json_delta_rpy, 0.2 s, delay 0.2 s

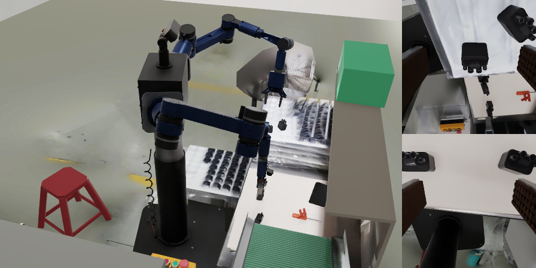R 401 -195 142, 1 0 -100, -12 -99 0, 69. L 495 294 304, -10 -27 -96, 93 -36 0, 70. Base. Camera 190 -1534 1352, -4 82 -56, 100 5 0

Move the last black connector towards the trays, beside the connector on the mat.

{"right": {"grip": 0.94}, "left": {"grip": 0.94}}
